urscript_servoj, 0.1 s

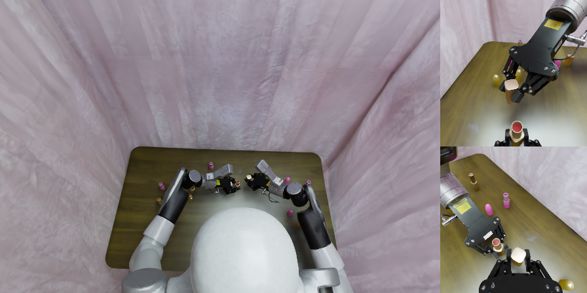R joints 4 30 -10 -109 8 44 41, 458 -117 112, 54 61 -58, 75 -66 0, 22. L joints -32 14 36 -71 3 18 -62, 448 -61 49, 8 -82 -57, -100 -10 0, 23. Camera 17 30 1185, 50 -2 -87, -4 -100 0
servoj([0.0764, 0.5252, -0.1672, -1.8974, 0.1476, 0.7595, 0.7085]) # right
rq_move(173) # right
servoj([-0.5503, 0.2441, 0.6265, -1.2370, 0.0533, 0.3185, -1.0878]) # left
rq_move(172) # left

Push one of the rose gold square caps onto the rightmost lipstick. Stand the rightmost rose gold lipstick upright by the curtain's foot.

servoj([0.1069, 0.5565, -0.1826, -1.8643, 0.1585, 0.7245, 0.7616]) # right
rq_move(255) # right
servoj([-0.6461, 0.1898, 0.6570, -1.0828, 0.0604, 0.2475, -1.1313]) # left
rq_move(255) # left
